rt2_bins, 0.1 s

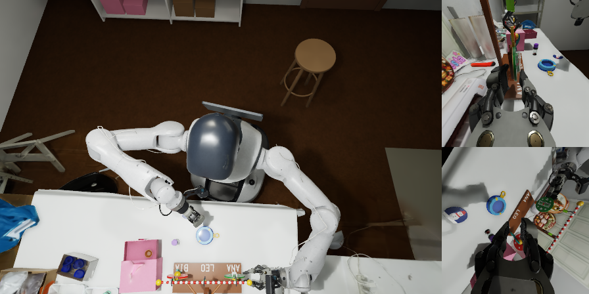R 316 -26 194, 28 63 -72, 35 63 69, 24. L 491 230 134, 25 -97 -1, -97 -25 -4, 20. Camera 328 77 1340, -31 -8 -95, -25 97 0

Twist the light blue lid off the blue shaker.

0 128 128 128 128 128 128 203 126 133 128 128 128 127 210
